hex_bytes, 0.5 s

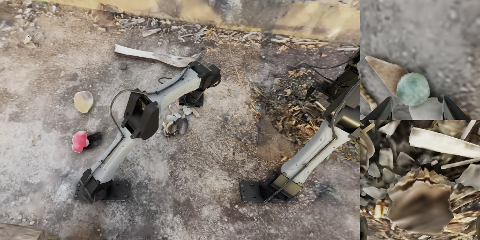R 560 650 395, -8 99 -8, 70 0 -71, 98. L 15 698 438, -23 96 17, 97 24 -2, 45. Camera 733, -2 89 46, 100 2 0

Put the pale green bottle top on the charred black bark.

7F47F36CD80483A7FF0007FB8057F77F781080B8D9
